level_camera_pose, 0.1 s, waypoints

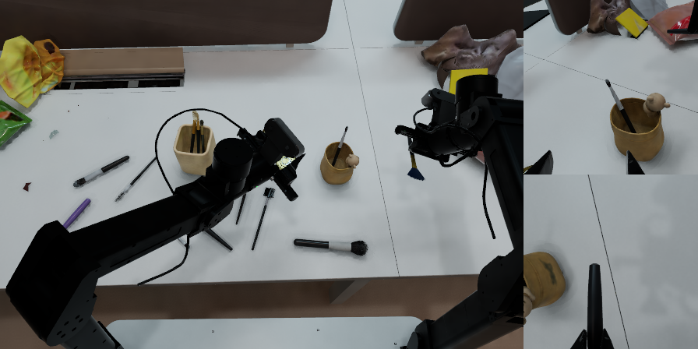R 320 692 411, -20 92 35, 95 27 -17, 8. L 63 659 392, 73 30 62, 60 17 -78, 42. Camera 849, 0 89 45, 100 0 0
R580673353480592535595527483008 L516665348573530562560517422042

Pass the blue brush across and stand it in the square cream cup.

R568668353478593530592530476000 L512661347575515564559527424043
